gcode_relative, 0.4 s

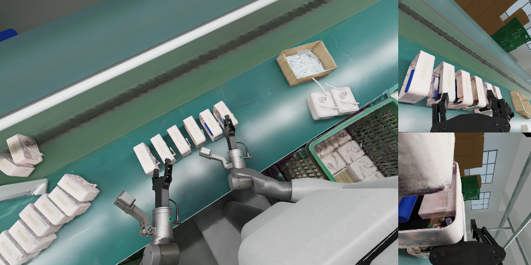R 404 -120 95, 93 -37 -3, 0 -7 100, 20. L 346 194 185, 86 -37 -34, -1 -69 72, 72. Camera 218 123 815, 26 -15 -95, -51 -86 0

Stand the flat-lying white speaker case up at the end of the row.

T1 G91 G1 X-15.7 Y14.5 Z3.9 A0.2 B-1.2 C11.0 S30.1
T2 G91 G1 X0.0 Y-0.2 Z0.3 A0.0 B0.0 C0.0 S72.4
